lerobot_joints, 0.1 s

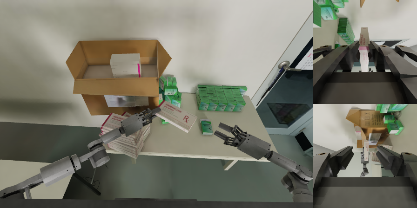R joints 84 -95 -46 -75 100 85 -19, 499 -302 310, 57 82 -1, 0 -1 -100, 55. L joints 74 95 -56 -65 7 -15 -106, 610 -4 304, 57 -82 -1, -1 -2 100, 15. Torso joints 42. Base. Camera 105 -1 932, 67 0 -75, 1 -100 0
{"right_j1.pos": 84.0, "right_j2.pos": -94.6, "right_j3.pos": -45.5, "right_j4.pos": -74.7, "right_j5.pos": 100.3, "right_j6.pos": 85.2, "right_j7.pos": -18.8, "right_grip.pos": 75, "left_j1.pos": 74.0, "left_j2.pos": 95.0, "left_j3.pos": -55.7, "left_j4.pos": -65.3, "left_j5.pos": 7.5, "left_j6.pos": -15.3, "left_j7.pos": -106.4, "left_grip.pos": 20, "t1.pos": 41.6, "forward.pos": 0.0, "left.pos": 0.0, "turn_left.pos": 0.0}

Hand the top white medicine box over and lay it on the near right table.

{"right_j1.pos": 84.0, "right_j2.pos": -94.6, "right_j3.pos": -45.5, "right_j4.pos": -74.7, "right_j5.pos": 100.3, "right_j6.pos": 85.2, "right_j7.pos": -18.8, "right_grip.pos": 74, "left_j1.pos": 70.5, "left_j2.pos": 100.0, "left_j3.pos": -55.1, "left_j4.pos": -61.1, "left_j5.pos": 7.0, "left_j6.pos": -14.0, "left_j7.pos": -104.6, "left_grip.pos": 0, "t1.pos": 41.6, "forward.pos": 0.0, "left.pos": 0.0, "turn_left.pos": 0.0}
